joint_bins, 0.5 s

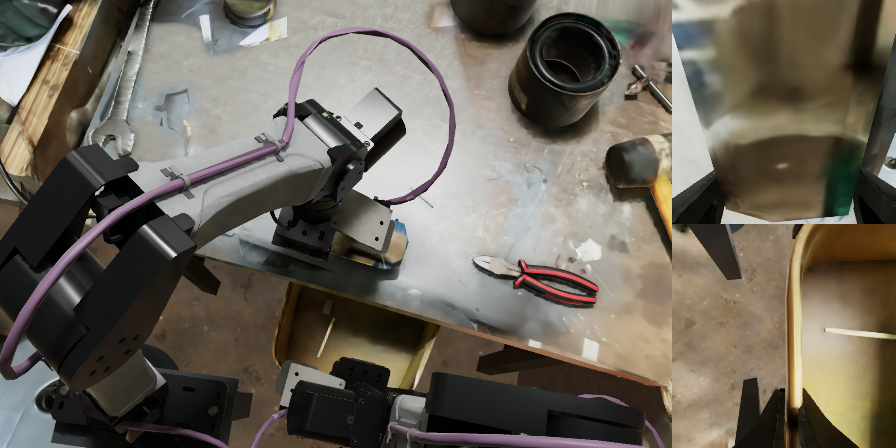R joints 86 104 17 17 11 0, 47 3 -71, 21 32 -93, 98 -13 17, 4. L joints -37 104 62 -50 -5 62, 247 62 34, 2 9 -100, -99 17 -1, 65. Camera 33 2 785, 27 4 -96, 13 -99 0

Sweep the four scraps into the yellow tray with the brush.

128 128 128 128 128 128 0 129 178 202 104 127 129 67
